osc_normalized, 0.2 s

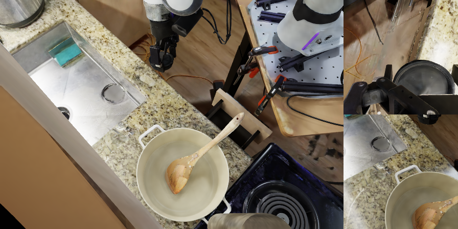R 455 26 224, -4 36 -93, 56 78 27, 81. Camera 514 489 911, -6 -37 -93, -99 15 0

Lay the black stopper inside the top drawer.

[-0.145, 0.085, -0.022, 0.020, -0.045, 0.222, 0.02]
